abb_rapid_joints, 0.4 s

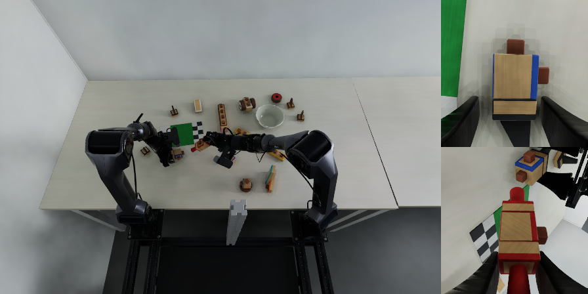R joints 44 113 -53 -49 -29 -77, 317 76 100, 36 76 -54, -8 61 79, 31. L joints -2 105 -45 -25 34 94, 291 248 17, 5 -22 -97, -96 -28 1, 55. Camera -170 16 934, 48 1 -88, 2 -100 0
T_ROB_R: MoveAbsJ [43.5,113.0,-53.3,-48.8,-29.0,-77.4], vmax, fine, tool0;
T_ROB_R: g_MoveTo 30.7;
T_ROB_L: MoveAbsJ [-1.8,105.3,-45.4,-25.1,33.8,93.6], vmax, fine, tool0;
T_ROB_L: g_MoveTo 55.3;

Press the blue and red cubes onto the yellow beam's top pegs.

T_ROB_R: g_MoveTo 0.0;
T_ROB_L: MoveAbsJ [-2.0,105.3,-45.2,-25.5,33.7,93.8], vmax, fine, tool0;
T_ROB_L: g_MoveTo 53.8;
